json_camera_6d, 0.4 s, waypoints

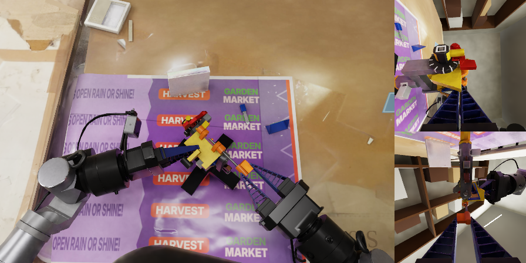R 105 83 662, -69 -67 28, -72 66 -22, 27. L -5 35 692, 95 -32 5, -5 -30 -95, 5. Camera 862, 0 -34 -94
{"right": {"position": [0.105, 0.083, 0.662], "rotation": [0.034, 0.357, 0.934, -0.721, 0.656, -0.224], "gripper": 0.027}, "left": {"position": [-0.005, 0.035, 0.692], "rotation": [-0.318, -0.900, 0.298, -0.049, -0.298, -0.953], "gripper": 0.005}}

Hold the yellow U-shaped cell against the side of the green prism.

{"right": {"position": [0.096, 0.076, 0.664], "rotation": [0.035, 0.357, 0.934, -0.719, 0.658, -0.225], "gripper": 0.000}, "left": {"position": [-0.005, 0.035, 0.692], "rotation": [-0.318, -0.900, 0.298, -0.048, -0.299, -0.953], "gripper": 0.000}}
